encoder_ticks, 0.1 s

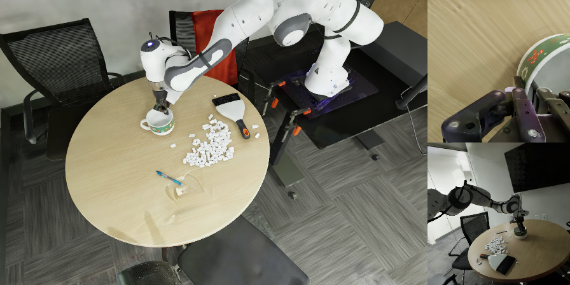R joints -1 63 -18 -63 19 123 29, 749 -161 67, -1 1 -100, 77 63 0, 10. Camera 864 583 897, -24 -50 -83, -90 43 0
2036,2763,1842,1335,2259,3448,2381,10

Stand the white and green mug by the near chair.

2044,2732,1832,1323,2253,3426,2385,0
